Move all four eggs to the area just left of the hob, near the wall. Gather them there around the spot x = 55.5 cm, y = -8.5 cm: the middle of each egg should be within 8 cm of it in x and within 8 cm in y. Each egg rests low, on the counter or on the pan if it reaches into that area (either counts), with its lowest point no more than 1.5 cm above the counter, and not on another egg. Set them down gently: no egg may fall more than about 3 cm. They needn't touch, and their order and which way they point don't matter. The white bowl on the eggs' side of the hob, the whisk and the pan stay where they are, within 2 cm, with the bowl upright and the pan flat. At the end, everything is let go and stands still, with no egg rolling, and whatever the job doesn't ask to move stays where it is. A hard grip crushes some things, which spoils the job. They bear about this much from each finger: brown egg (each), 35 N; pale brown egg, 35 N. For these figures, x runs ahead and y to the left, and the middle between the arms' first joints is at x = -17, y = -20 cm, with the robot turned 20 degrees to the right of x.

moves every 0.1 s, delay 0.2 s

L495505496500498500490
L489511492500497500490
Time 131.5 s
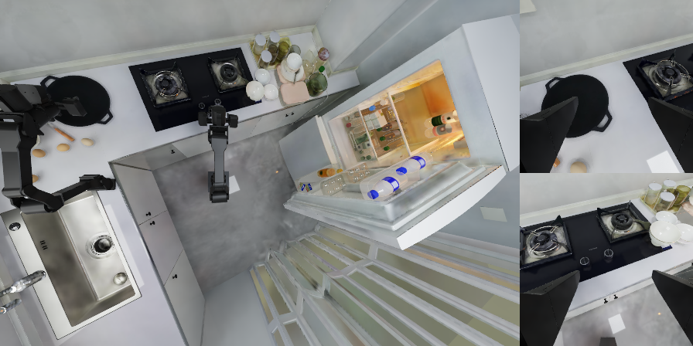C575 R498711345499566575600499503086 L345706340497563578600500504085

L478521485498495501500
L470528480497494501505
L464535474494495501500
L461539472492495502500
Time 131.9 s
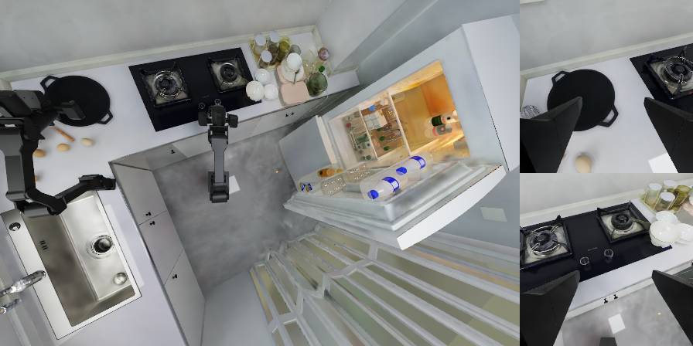C575 R498711345499566575600499503086 L338712336492564576600501510075

L459540471491496501500
L460540471491497500500
L460539471493497498500
L460539471494496497500
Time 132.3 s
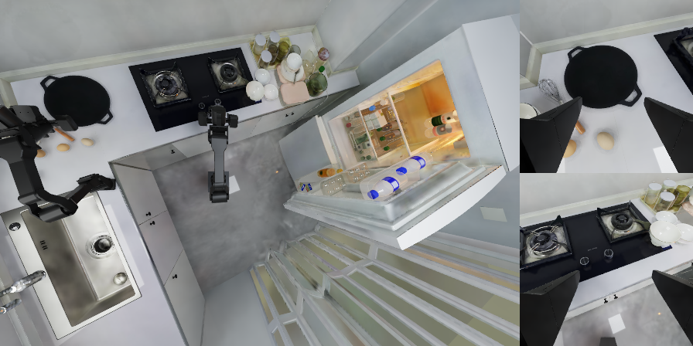C575 R498711345499566575600499503086 L322727324486572568599504516075

L460539471496493497500
L461539472498492497500
L467536477499492497500
L472530481500492498500
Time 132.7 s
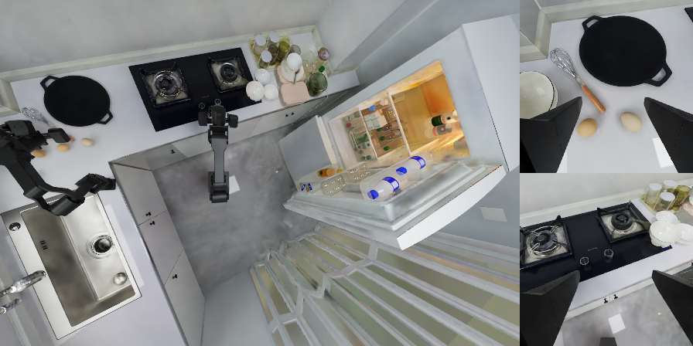C575 R498711345499566575600499503086 L306743312485578561597501523075

L484521489500495500500
L491515494500497500500
L497507499
L498502500
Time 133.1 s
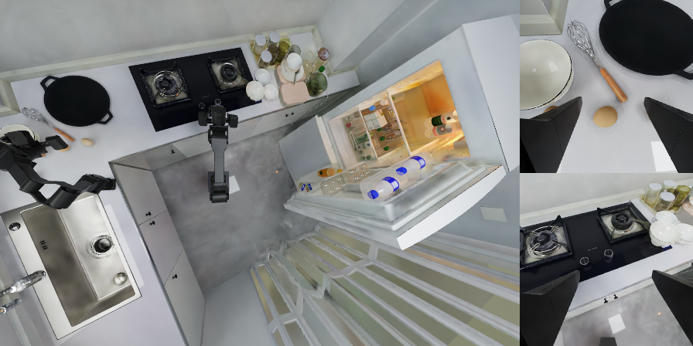C575 R498711345499566575600499503086 L297754305481578559595499532075

hold
hold
hold
L498508496501497501500
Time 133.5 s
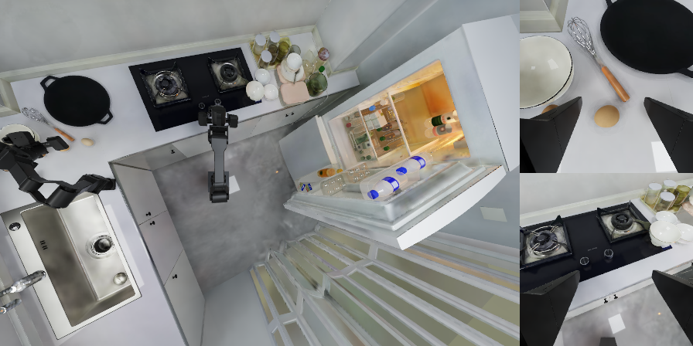C575 R498711345499566575600499503086 L297755305481578559594499533075

L497516492502494501500
L497531493503492501500
L498540497505491502500
L500539498503494501500
L500531499
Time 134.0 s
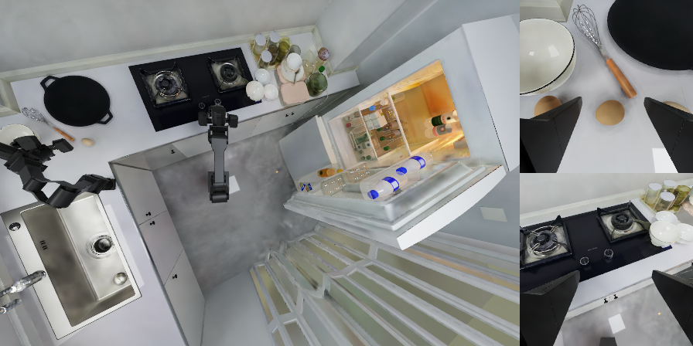C575 R498711345499566575600499503086 L296764303474576560592499540075

L499520501500500501495
L500514500500500500495
L500506500500500500493
L501503500500500500493
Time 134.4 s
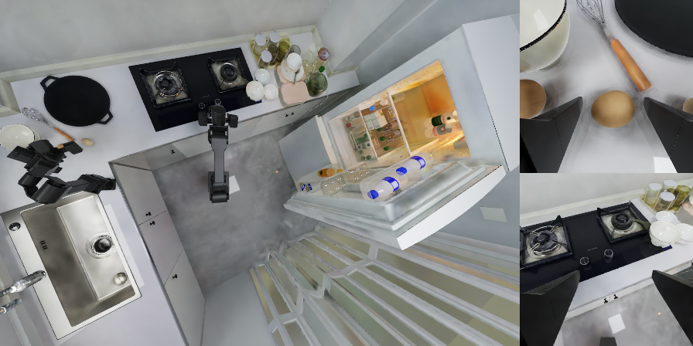C575 R498711345499566575600499503086 L296775302471575560590499544070

L501501500500500500493
L500500500500500500493
L500500500500500499493
L500500501500501500493
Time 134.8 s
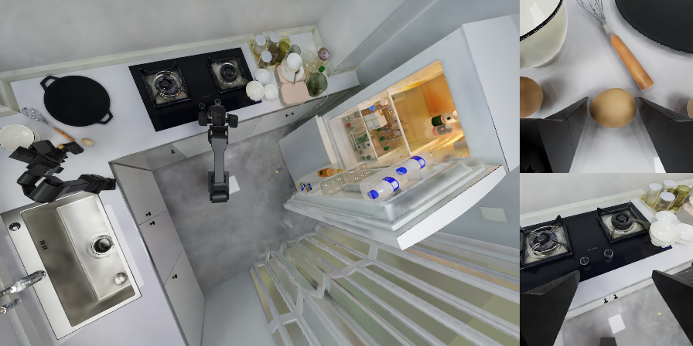C575 R498711345499566575600499503086 L296776302471575560590500544058

L500500500500500500493
L500500500500500500495
L500500500500500500495
L501500500500500500493
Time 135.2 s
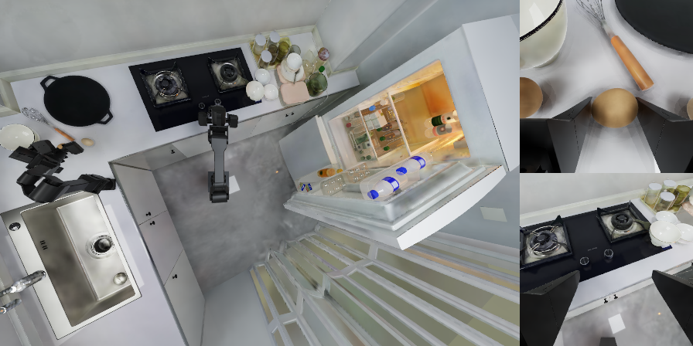C575 R498711345499566575600499503086 L296776302471575560590499544049

L500500500500500500495
L501492501500501500495
L500483502500501500506
L505471513500505500500
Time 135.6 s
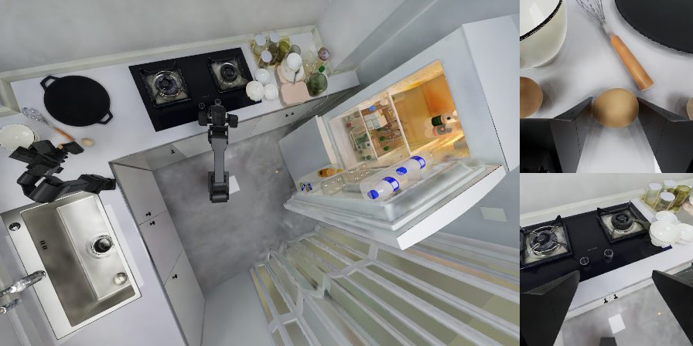C575 R498711345499566575600499503086 L296776302471575560590499544047

L510462523500509500500
L517466539500514500500
L521474550500516500500
L524485557500515501500
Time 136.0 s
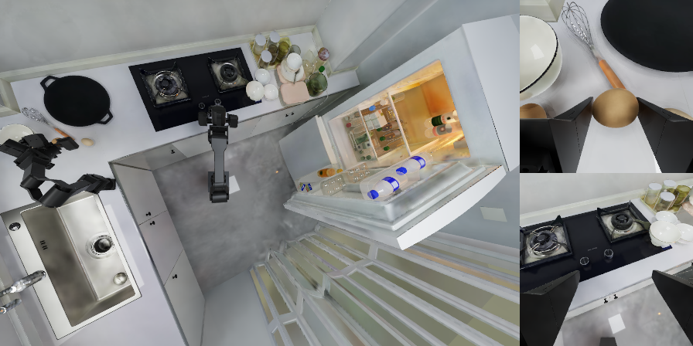C575 R498711345499566575600499503086 L299765309477575562594499535047

L524491559500513501500
L525497559500510501500
L523498559500507501500
L523499559501504501500
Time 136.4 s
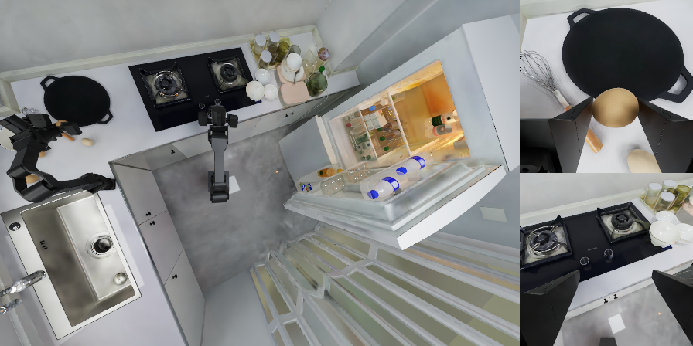C575 R498711345499566575600499503086 L308759331489575565599501515047

L523498560
L524498560503499501500
L524497559503498501500
L523498559504497500500
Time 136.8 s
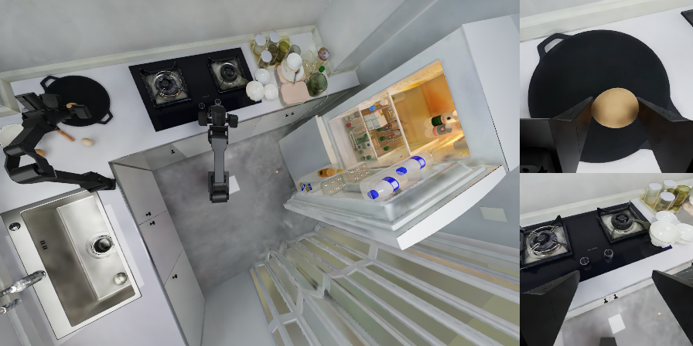C575 R498711345499566575600499503086 L317759355492575566599502510047

L523497559504496500500
L523498559504496500500
L523497559504496500500
L523501559504496499500
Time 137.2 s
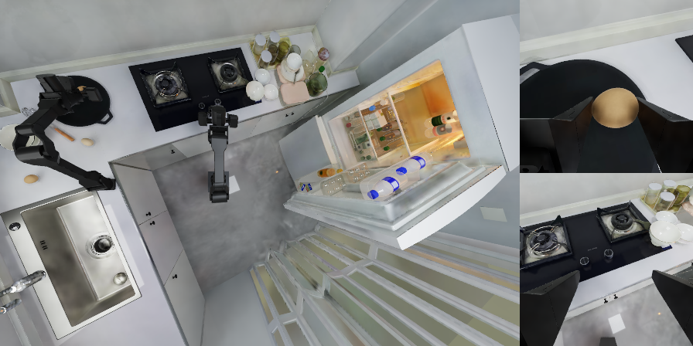C575 R498711345499566575600499503086 L326760380488571569599503514047

L522504559503496499500
L519511555502497499500
L517515551502499499500
L511521541
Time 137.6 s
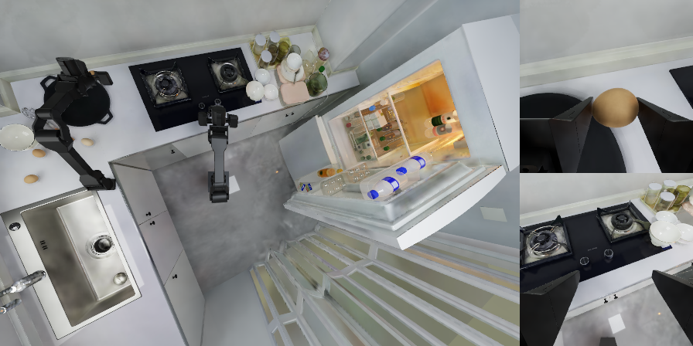C575 R498711345499566575600499503086 L335762403485568572598501519047

L507524533
L504524523
L502521516
L500514509
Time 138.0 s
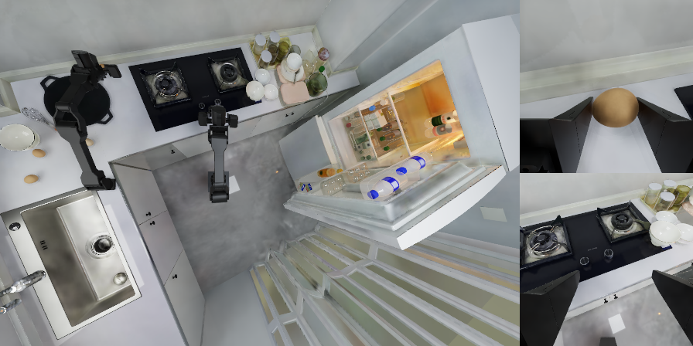C575 R498711345499566575600499503086 L339771419485568572598501520047

L500510505
L500504503
hold
hold
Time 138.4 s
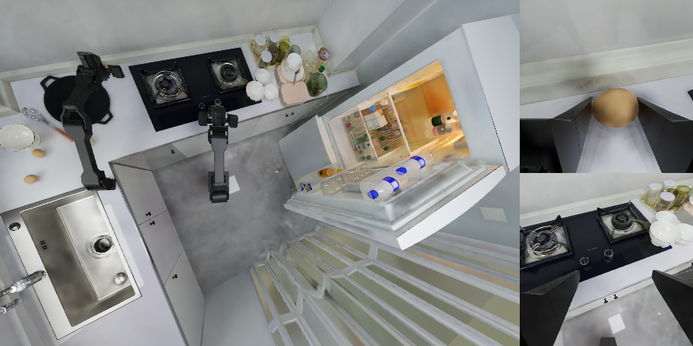C575 R498711345499566575600499503086 L339777422485568572598501520047

hold
hold
L500500500500500500519
L500499500500500500519
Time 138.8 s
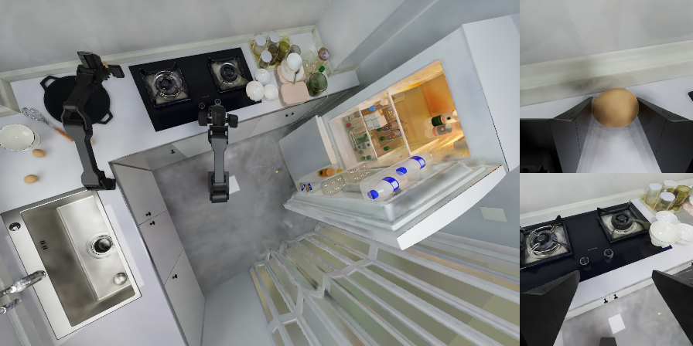C575 R498711345499566575600499503086 L339777422485567572598501520047

L500500499500500500511
hold
hold
L500497501
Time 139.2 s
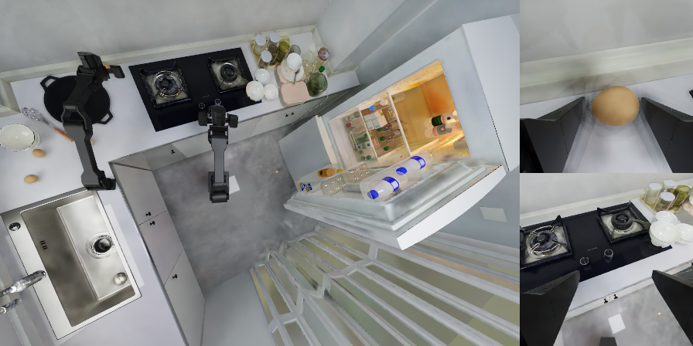C575 R498711345499566575600499503086 L339777422485568572598501520066

hold
hold
hold
hold
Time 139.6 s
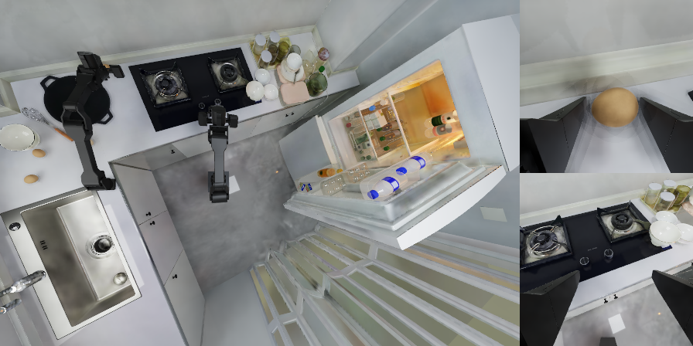C575 R498711345499566575600499503086 L339777422485567572598501520064

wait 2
L500493495
L500487491
L495478477500499500500
L490473465500498500500
L482477452500496500500
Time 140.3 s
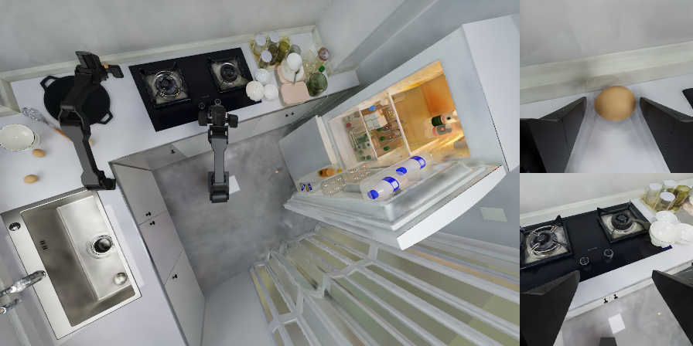C575 R498711345499566575600499503086 L339773419485568572598501520064

L478482445500495500500
L475490441499493499506
L474493441499492499506
L473496441499491499505
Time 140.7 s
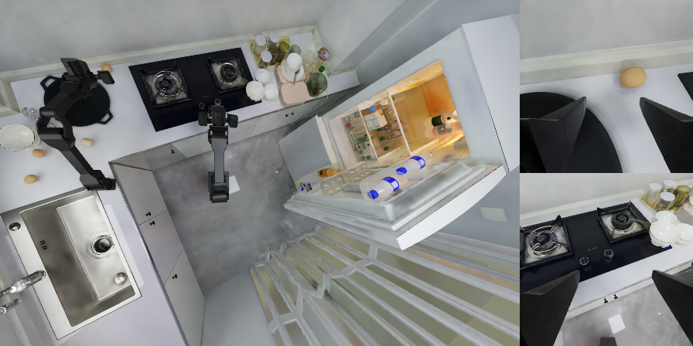C575 R498711345499566575600499503086 L332764400481568571597501525065

L472499441499490499500
L472500441498489499500
L471500441498488499500
L472500441498486499500
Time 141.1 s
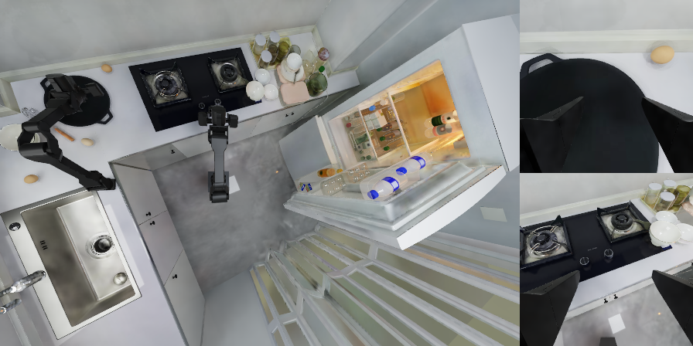C575 R498711345499566575600499503086 L321761377473569567593500538069

L472501441499486499500
L472501440499485499500
L471501440498484499500
L471500441498482499500
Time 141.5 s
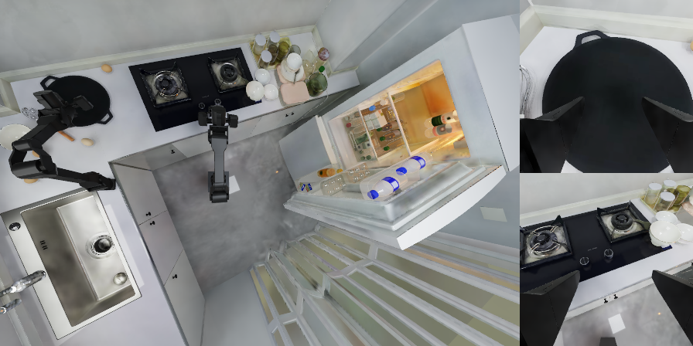C575 R498711345499566575600499503086 L310761353461571559584500555069

L472500441498482498500
L471500440498481498500
L471501439499480498500
L471500440499478499500
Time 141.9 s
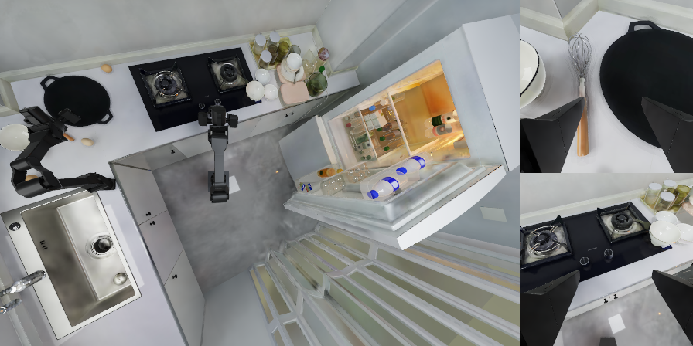C575 R498711345499566575600499503086 L299760329449573546568500574069

L472500440499477499500
L472499441499476499500
L472500440499476499500
L472499440499475499500
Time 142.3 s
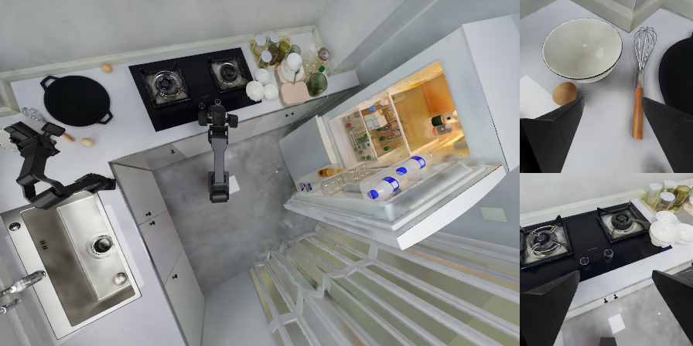C575 R498711345499566575600499503086 L287760305439574528542500591069

L472500439499474499500
L473500441500474499500
L473501441500475500500
L476502449500479500500
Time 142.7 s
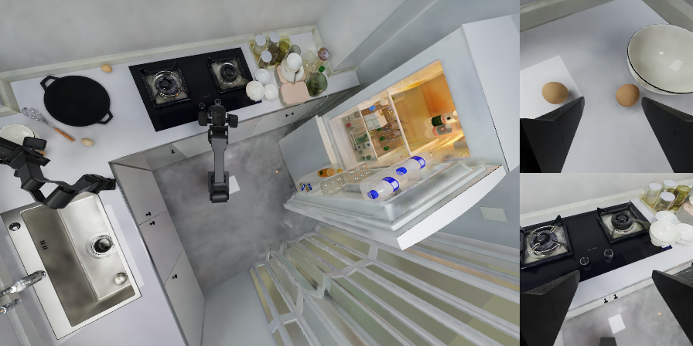C575 R498711345499566575600499503086 L276759281434575504507501600069

L479503457500482500500
L487505472500488500500
L492505483500493500500
L497503493
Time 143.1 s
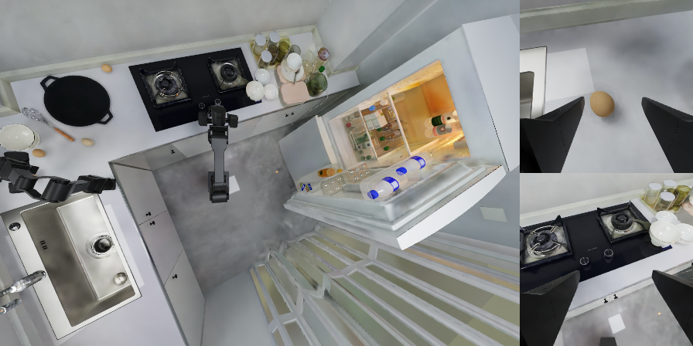C575 R498711345499566575600499503086 L267761262436575485479501598069

L499501498
hold
hold
hold
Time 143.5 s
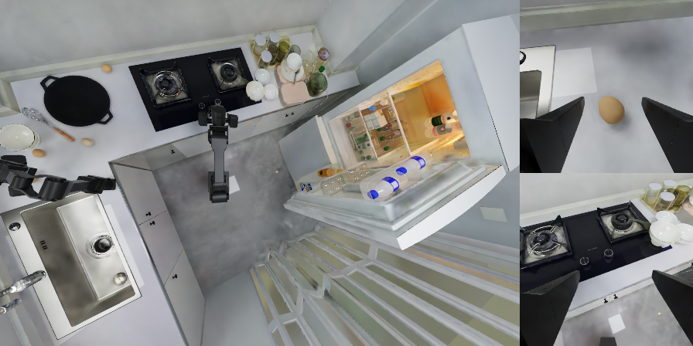C575 R498711345499566575600499503086 L266762259437575482475501597069

L498506500
L497513500
L498522499
L498527499
L499526500
L500520500
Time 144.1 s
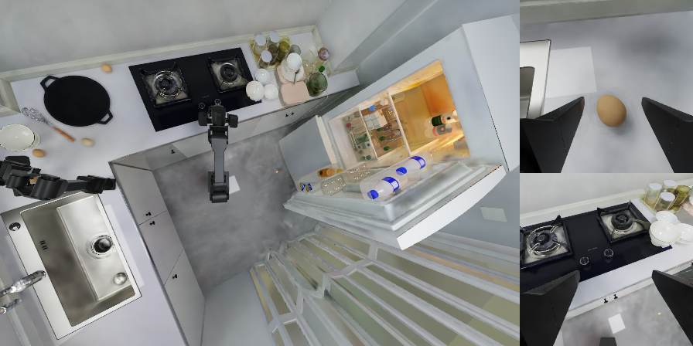C575 R498711345499566575600499503086 L265768259437575483474501597069

L500514500500500500495
L500509500500500500495
L500504500500500500495
L500502499500500500493
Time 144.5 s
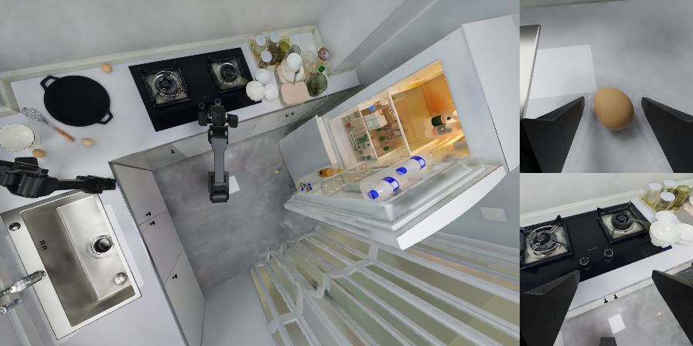C575 R498711345499566575600499503086 L265775259437575483474501597065

L500500500500500500493
L500500500500500500493
L500500500500500500493
L500499500500500500493
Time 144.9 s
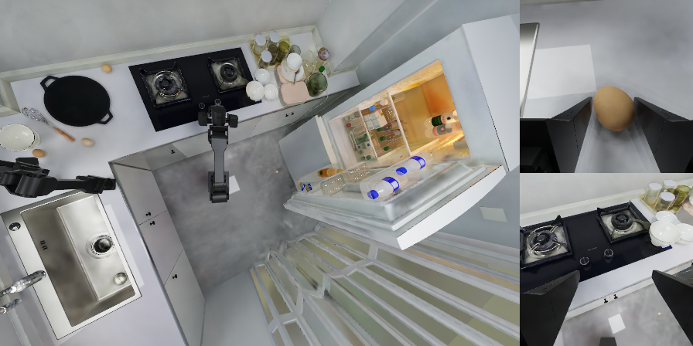C575 R498711345499566575600499503086 L265776259437575483474501597053

L500500500500500500493
L499500501500500500493
L500500500500500500493
L500500500500500500493
